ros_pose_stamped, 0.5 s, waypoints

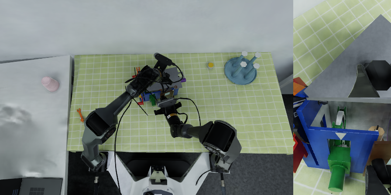R 307 -39 72, 83 27 -50, 31 -95 0, 16. L 394 -34 188, 42 -28 -86, -55 -83 0, 34. Camera -4 -1 999, 33 5 -94, 0 -100 -6
right_pose: {position: {x: 0.3072, y: -0.0390, z: 0.0720}, orientation: {x: -0.855, y: -0.134, z: -0.495, w: 0.077}}
right_gripper: {position: 0.0158}
left_pose: {position: {x: 0.3944, y: -0.0340, z: 0.1880}, orientation: {x: 0.924, y: -0.280, z: 0.249, w: 0.076}}
left_gripper: {position: 0.0338}

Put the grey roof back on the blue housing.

right_pose: {position: {x: 0.3092, y: -0.0410, z: 0.0700}, orientation: {x: -0.854, y: -0.133, z: -0.498, w: 0.072}}
right_gripper: {position: 0.0000}
left_pose: {position: {x: 0.3939, y: -0.0331, z: 0.1884}, orientation: {x: 0.925, y: -0.278, z: 0.247, w: 0.074}}
left_gripper: {position: 0.0224}
